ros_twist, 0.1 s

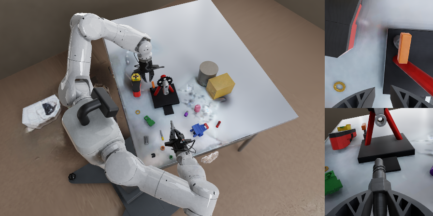R 337 -89 81, 35 88 -31, 90 -41 -15, 14. L 398 253 161, -6 -16 -99, 95 -32 -1, 26. Camera -6 -449 1199, 30 41 -86, 81 -59 0

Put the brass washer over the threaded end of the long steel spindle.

right_twist: {linear: {x: -0.003, y: 0.036, z: 0.048}, angular: {x: 0.12, y: -0.10, z: 0.12}}
right_gripper: {position: 0.000}
left_twist: {linear: {x: -0.053, y: -0.025, z: 0.005}, angular: {x: 0.08, y: 0.02, z: 0.11}}
left_gripper: {position: 0.027}
